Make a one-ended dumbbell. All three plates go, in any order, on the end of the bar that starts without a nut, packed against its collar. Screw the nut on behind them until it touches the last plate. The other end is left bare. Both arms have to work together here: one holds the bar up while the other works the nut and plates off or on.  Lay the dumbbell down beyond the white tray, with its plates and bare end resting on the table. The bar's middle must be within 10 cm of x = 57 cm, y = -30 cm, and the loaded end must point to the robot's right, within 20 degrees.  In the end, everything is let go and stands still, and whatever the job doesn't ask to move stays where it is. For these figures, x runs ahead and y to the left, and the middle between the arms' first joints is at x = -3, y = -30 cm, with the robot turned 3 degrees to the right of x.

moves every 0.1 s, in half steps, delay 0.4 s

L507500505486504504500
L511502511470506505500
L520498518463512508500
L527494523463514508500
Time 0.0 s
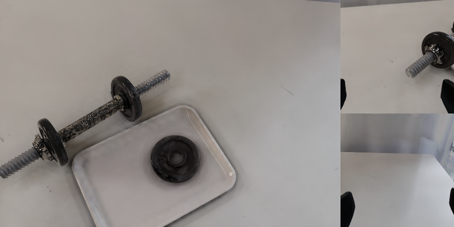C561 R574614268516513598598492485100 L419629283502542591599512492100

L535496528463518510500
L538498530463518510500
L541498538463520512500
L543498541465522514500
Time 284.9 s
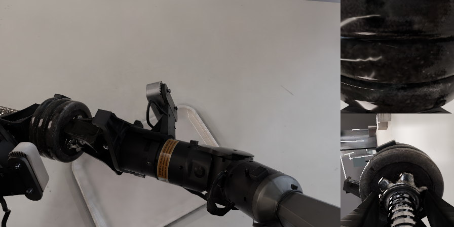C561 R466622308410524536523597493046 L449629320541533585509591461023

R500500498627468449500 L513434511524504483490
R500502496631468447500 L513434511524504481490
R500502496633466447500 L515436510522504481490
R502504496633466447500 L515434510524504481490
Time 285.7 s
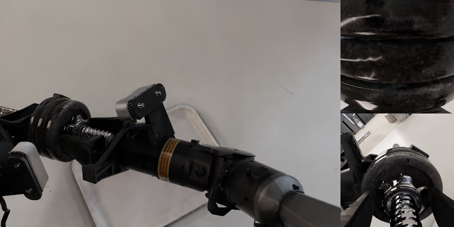C561 R466621309410523537544539581060 L448629321541533585509592461023

R499504494507494495500 L515434510524504483490
R497504494506496497500 L515434510524504483490
R498504496506496497500 L513436511524504483490
R498504496504496498500 L513436511524504483490
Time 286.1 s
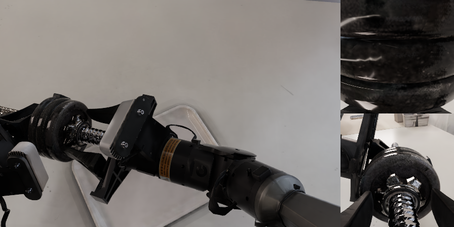C561 R467621309410523537538501592060 L448629321541533585509592461023

R498502496 L513434511524504483490
L515434510524504483490
L515436510524504483490
L513436511522504483490
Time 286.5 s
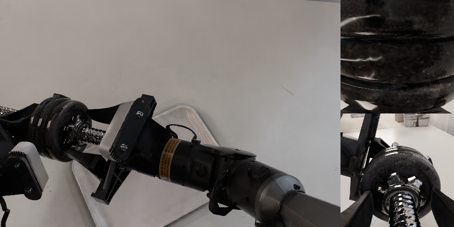C561 R467622309410523537538499593060 L448629321541533585509592461023

L513434511524504483490
L513436511522504483490
R500500500500500500495 L515436510524504483490
R500500500500500500495 L515436510522504483490
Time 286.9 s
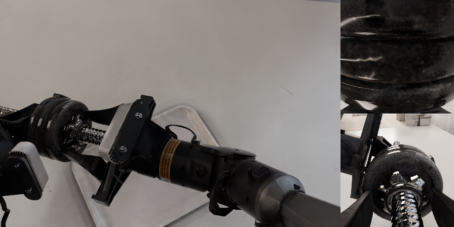C561 R466622308410523536537498593060 L448629321541533585509592461023

R500500500500500500495 L513434511524504483490
R500500500500500500495 L513436511522504483490
R500500500500500500495 L513436511524504483490
R500500500500500500495 L513436511522504483490
R500500500500500500495 L515434510524504483490
R500500500500500500495 L513436511522504483490
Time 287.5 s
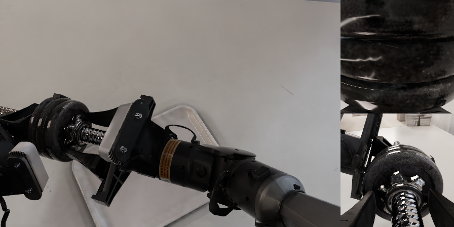C561 R466622308410523536537498593052 L448629321541533585509592461023

R500500500500500500495 L513436511524504483490
R498500498500500500495 L513436511522504481490
R498500498500500500495 L515434510524504481490
R498500498500500500495 L513436511524504481490
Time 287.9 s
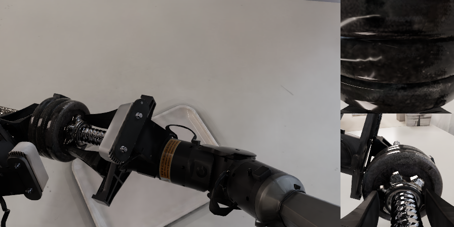C561 R467622309410523536537498593045 L448629321541533585509592461023

R498500498460510517509 L515436510524504483490
R500500500419518533500 L515434510524504481490
R500500500384528545500 L515434510524504481490
R500500500375530550500 L513434511524504481490
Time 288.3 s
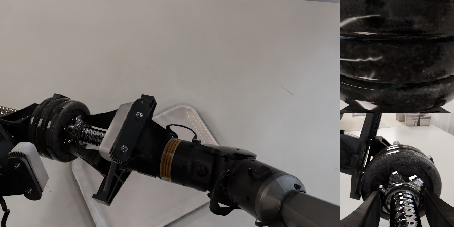C561 R467622309410523536537498593044 L448629320541533585509592461023

R498500500373530551500 L513434511524504481490
R500500500373530551500 L515434510524504481490
R500500500373530551500 L517434510524504483490
R500500500375530548500 L517434510524504483490
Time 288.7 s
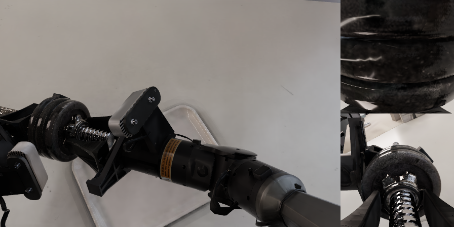C561 R467622309410524536543551575044 L448629321540533585509592461023

R500500500415522534500 L515434510524504483490
R500500502456512517500 L515436510524504483490
R500500502485506506500 L515434510524504483490
L515434510524504483490
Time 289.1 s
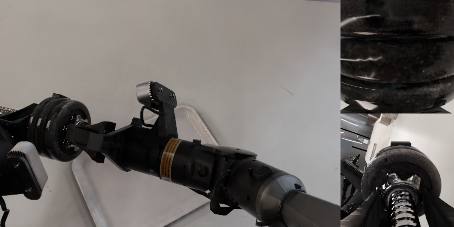C561 R467622308410524536530594513044 L448629321540533585509592461023

L515434510524504483490
L515436510524504483490
L515436508524504483490
L515434508524504483490
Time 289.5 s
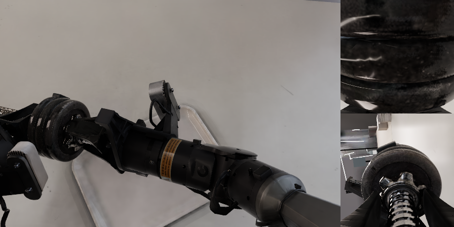C561 R467622308410524536523597493044 L448629321540533585509592461023

L515436508524504483490
L515436508524504483490
L515434508524504483490
L515434508524504483490
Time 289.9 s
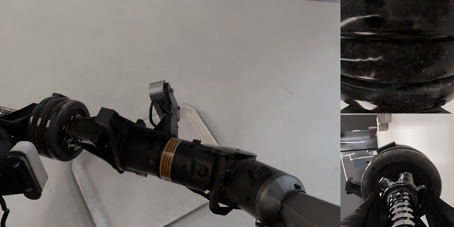C561 R467622309410524537523597493044 L448629321540533586509592461023

L515436508524504483490
R500500498502500500523 L515436508524504483490
R500500498502500500523 L515434508524504483490
R500500500502500500511 L515436508524504483490
L515436508524504483490
L515434508524504483490
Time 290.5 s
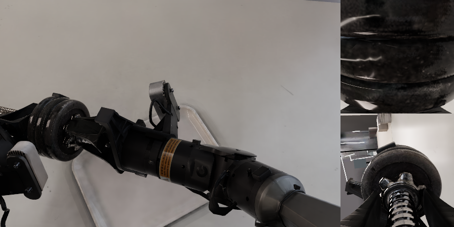C561 R467622308410524537523597492055 L448629321540533586509592461023

L515434508524504483490
R527492489508498497515 L515436508524504483490
R556484480513496494515 L515436508524504483490
R552484480513496494507 L515434508524504483490
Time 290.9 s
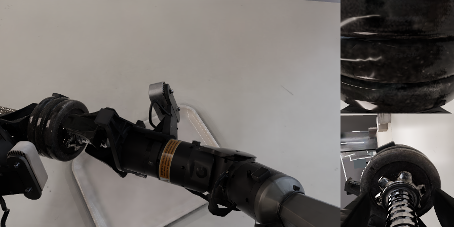C561 R467622308410524537523597493066 L448629321540533586509592461023

R558480479516494496500 L515436508524504483490
R564480475517492494500 L515436508522504483490
R554484480516494496500 L515434508524504483490
R558484481514500496500 L515436508522504481490
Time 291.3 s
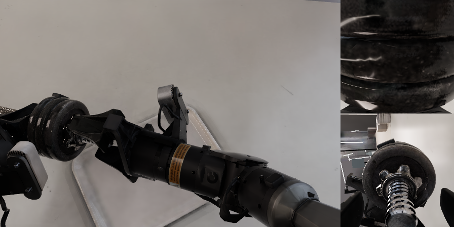C561 R472620306411525537526597497080 L448629321540533586509592461023

R568486482510506497500 L515436508522504483490
R561488485508506497500 L515436508522504483490
R565490491504514498500 L513446529525502491490
R574492494502522498500 L510458549528500499490
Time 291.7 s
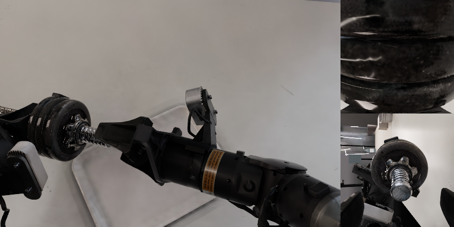C561 R482618302411524538528596505080 L448629321540533586509592461023

R574494498500524500500 L509460557530498503490
R581496503498530500500 L505462566533496504490
R587498506498532500500 L506458570537494506490
R579498505498530498500 L509450563539496504490
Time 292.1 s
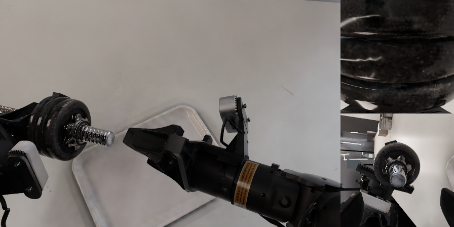C561 R493616300414525545530595505080 L448630323539533586506592462023

R581498505498532498500 L512442567541498505490
R585498504500534500500 L512438571545498505490
R577500505500532500500 L514430567547500503490
R581500505500532500500 L514428569547500503490
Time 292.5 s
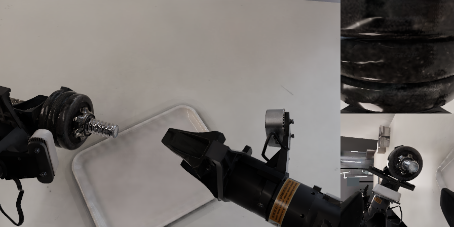C561 R505615299422525558530595500080 L446638331532539587495592461023

R585498504500534500500 L512426571549498505490
R575498504500530500500 L515420563549500503490
R579498501500532502500 L516418557545500503490
R585498500500536502500 L518418552541500505490
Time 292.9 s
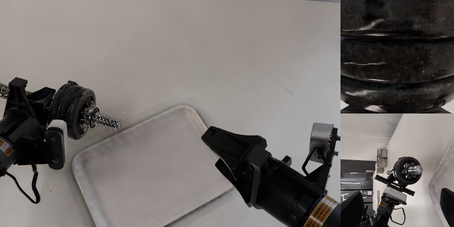C561 R518614299434525571530595495080 L445644339526541588484591462023

R575500502500530502500 L519416546538500502490
R547502503500520500500 L519428542529500505490
R521502504500508500500 L518444538517498506490
R510502503 L520462532502498502490
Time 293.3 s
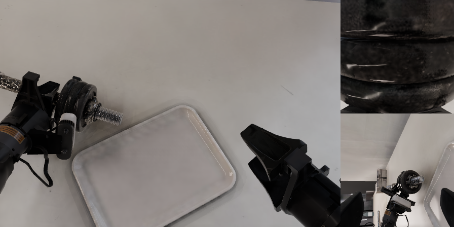C561 R530613299447523582528596491080 L444649345520541589475590464023

R506502501 L521478524492500497490
R504502502 L520490518483502492490
L522498514479504490490
L525508509473506489490
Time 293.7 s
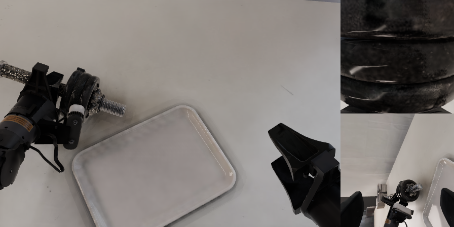C561 R536613299454523586527596489080 L445649350515543589470588463023

L527518503469508489490
L528524503467510490490
L532530502466512488490
L536534502464512488490
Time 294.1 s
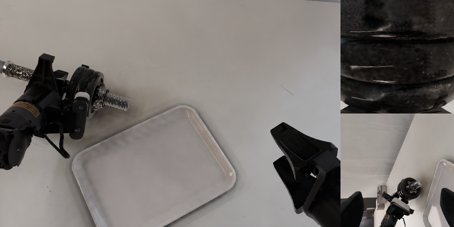C561 R536613299454523586527596488080 L447652353515554582477583449023

L536540500462512488490
L545538503468504498490
L551536506473498509490
L557534510476492519490
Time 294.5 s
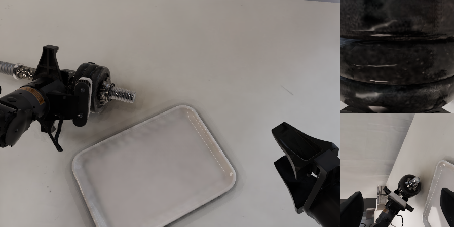C561 R537613299454523586527596488080 L450655356523565573485576437023

L562530513476488523490
L538530502478490523490
L520530500478490523490
L507532491474494519490
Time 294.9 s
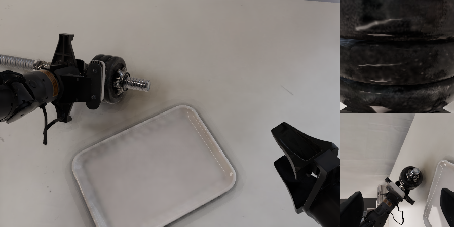C561 R536613299454523586527596489080 L460656361527570566489570430023

L520532496465494514490
L513534486469496512490
L531532488471500509490
L551530486471502507490
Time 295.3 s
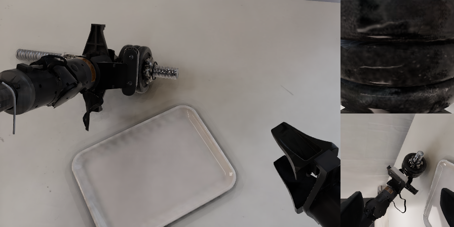C561 R536613299454523586527596488080 L471656366522573565491567427023

L569528486475500507490
L582528479479498506490
L583530472481496508490
L573528468483494510490
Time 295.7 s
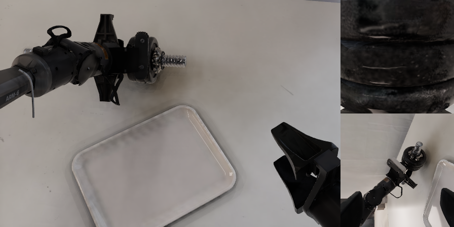C561 R536613299454523586527596488080 L476657371520579559495561421023

L557528467483494512490
L526530465483496514490
L512530466486494516490
L505530469486494516490
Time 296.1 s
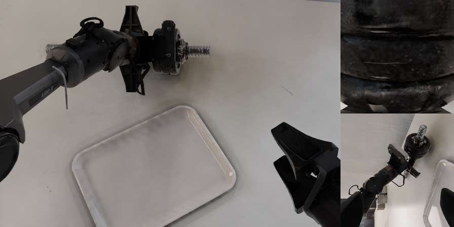C561 R536613299454523586527596488080 L490657375521579558499560420023

L503530472486492516490
L503530472488494515490
L503528472488494515490
L503530472488496517490
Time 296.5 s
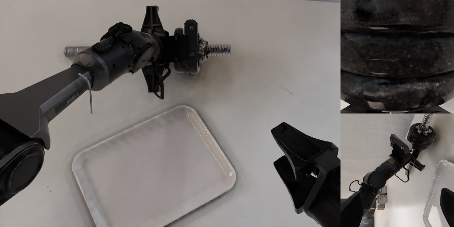C561 R536613299454523586527596488080 L497657375521578559502560420023

L503530470488496517490
L503530470488496517490
L498530468488496517490
L492530467488496517490
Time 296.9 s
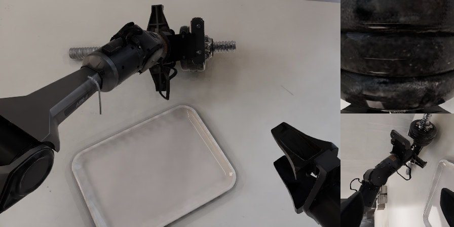C561 R536613299454523586527596488080 L500657376520578560504560420023

L488530467486498518490
L484530468486498518490
L484530468486498520490
L484530466486498520490
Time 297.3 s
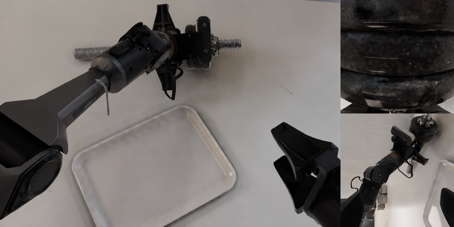C561 R536613299454523586527596488080 L502657376519577561506561421023

L484530468486498518490
L482528470488500517490
L483528474488502517490
L481526478490502515490
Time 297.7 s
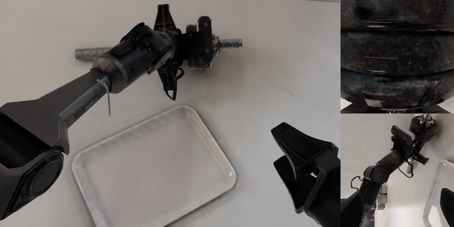C561 R536613299454523586527596488080 L502657376519577561507560421023

L480524482492502515490
L480524486493502513490
L481522490493502511490
L481522494495500509490
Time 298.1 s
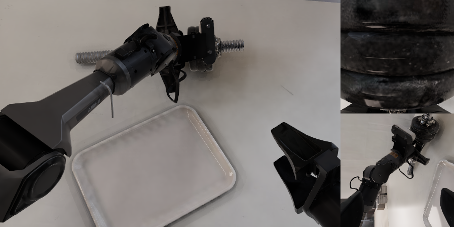C561 R536613299454523586527596488080 L503657374517579559507559420023

L481520496495500509490
L482520498495498507490
L484518498494498505490
L484518498494498505490
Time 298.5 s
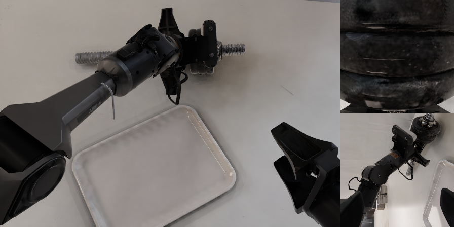C561 R536613299454523586527596488080 L503657373516579559504559419023

L484518500496498504490
L486516500
L486516500
L488516499
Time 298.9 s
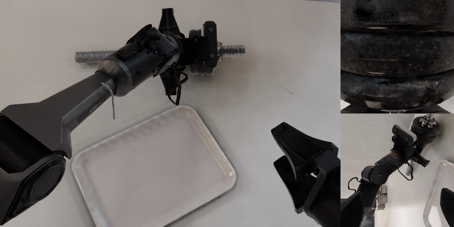C561 R536613299454523586527596488080 L503657372516580558503559419023

L490514499
L492514497
L492512497
L492512497
L494512499
L494510499
L494510499
L496510500
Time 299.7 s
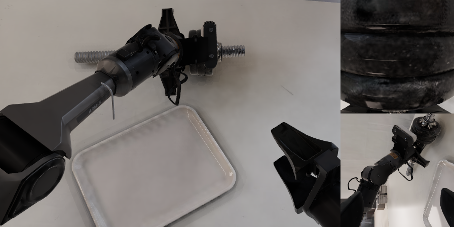C561 R536613299454523586527596488080 L503657372516580558503559419023

L496508500
L496508500
L496508500
L496506500
L496506500
L498506500
L498506500
L498504500
L498504500
L498504500
L498504500
L498506500498500498490
L498506500497500494490
L498508500499500492490
L498508500499500490490
L498508500499498490490
L498508500497498494490
L500506500
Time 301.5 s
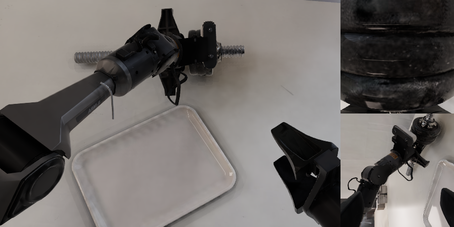C561 R536613299454523586527596488080 L503657372517580558503558419023

L500506500
L500506500
L500506500
L500506498
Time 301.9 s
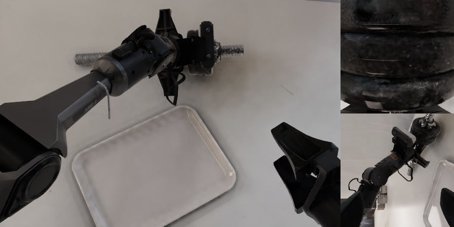C561 R536613299454523586527596488080 L503657372519579558504558419023

L500506498
L500506500
L500504500
L498504500
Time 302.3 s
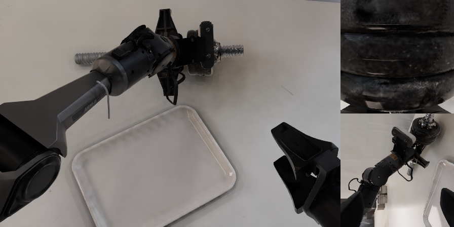C561 R536613299454523586527596488080 L503657372519579558504558419023

L498504500
L498504500
L498504500
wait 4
L500502500500498498520
L500502500500498498520
L500502500500500498516
L517498492
L529496487502508500500
L529496487502508500500
L519496492
